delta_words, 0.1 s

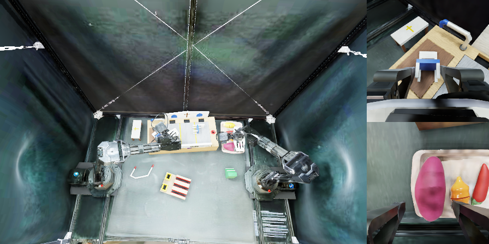R 352 1167 401, 1 100 0, 4 0 100, 64. L -107 1113 430, -49 71 50, 72 0 70, 41. Camera 1249, 2 90 43, 100 -3 0

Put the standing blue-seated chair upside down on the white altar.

R right 0 tipaway 0 open 1 L tipaway 0 close 41
